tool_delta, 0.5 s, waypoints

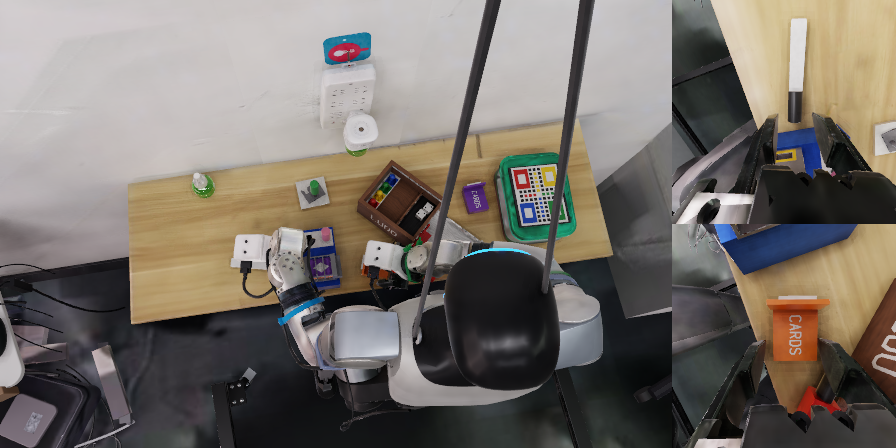R 97 1203 241, -45 89 7, 19 2 98, 53. L -112 1163 249, -21 98 1, 9 0 100, 36. Camera 1220, 0 96 27, 100 0 0

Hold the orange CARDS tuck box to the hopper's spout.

R500500500500501500447 L503501518498500502501
